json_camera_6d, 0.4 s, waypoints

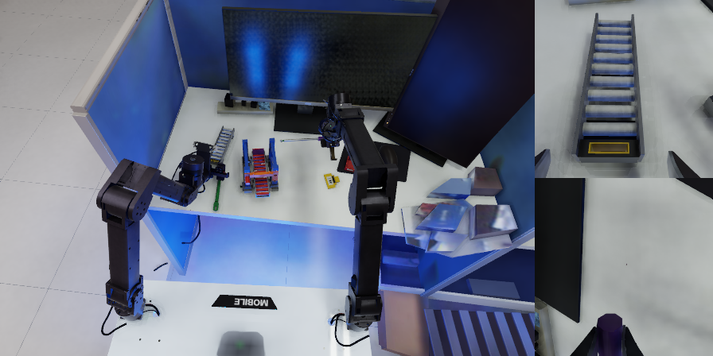R 194 -136 1084, -8 7 99, 7 100 -7, 13. L -194 -58 1119, 22 -45 87, 97 23 -12, 67. Camera 946, 3 -56 -83
{"right": {"position": [0.194, -0.136, 1.084], "rotation": [0.994, -0.059, 0.087, 0.065, 0.995, -0.069], "gripper": 0.013}, "left": {"position": [-0.194, -0.058, 1.119], "rotation": [0.140, -0.867, -0.479, 0.966, 0.226, -0.125], "gripper": 0.067}}

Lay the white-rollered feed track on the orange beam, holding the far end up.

{"right": {"position": [0.194, -0.137, 1.085], "rotation": [0.995, -0.059, 0.085, 0.065, 0.996, -0.066], "gripper": 0.000}, "left": {"position": [-0.189, -0.069, 1.138], "rotation": [0.135, -0.866, -0.481, 0.968, 0.218, -0.120], "gripper": 0.067}}
